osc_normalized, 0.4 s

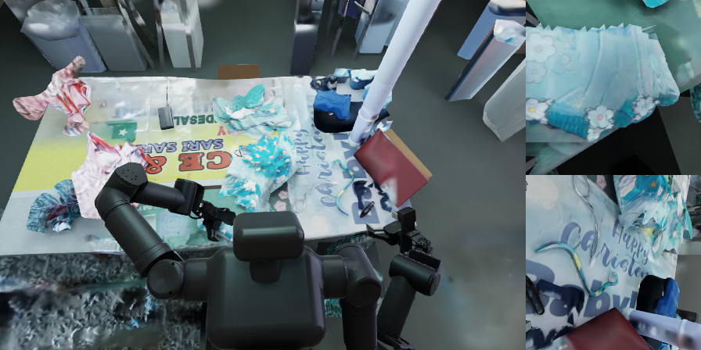R 254 -431 193, 76 31 -57, 38 -92 1, 107. L 285 151 -8, -16 -37 -92, -92 39 1, 107. Camera -128 23 1241, 48 -3 -88, -2 -100 2

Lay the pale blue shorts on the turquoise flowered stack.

[0.000, 0.000, 0.000, 0.000, 0.000, 0.000, -1.00, 0.007, -0.014, -0.002, 0.000, 0.000, 0.000, -1.00]
